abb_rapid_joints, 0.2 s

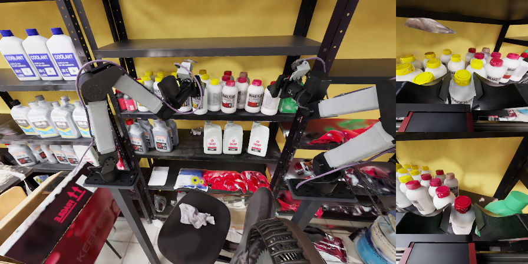R joints 13 66 27 46 -10 1, 368 -286 141, 91 38 14, 39 -92 1, 60. L joints -50 99 49 68 -24 7, 370 70 151, 87 -41 28, -43 -90 2, 59. Camera -416 -8 443, 80 9 -59, 9 -100 -3
T_ROB_R: MoveAbsJ [12.9,65.7,27.5,46.5,-9.8,0.9], vmax, fine, tool0;
T_ROB_R: g_MoveTo 59.7;
T_ROB_L: MoveAbsJ [-50.3,99.1,48.7,68.2,-24.0,6.6], vmax, fine, tool0;
T_ROB_L: g_MoveTo 59.1;

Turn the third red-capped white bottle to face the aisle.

T_ROB_R: MoveAbsJ [11.7,65.9,29.7,45.9,-12.9,2.2], vmax, fine, tool0;
T_ROB_R: g_MoveTo 59.4;
T_ROB_L: MoveAbsJ [-50.3,99.1,48.7,68.1,-23.7,6.5], vmax, fine, tool0;
T_ROB_L: g_MoveTo 58.1;
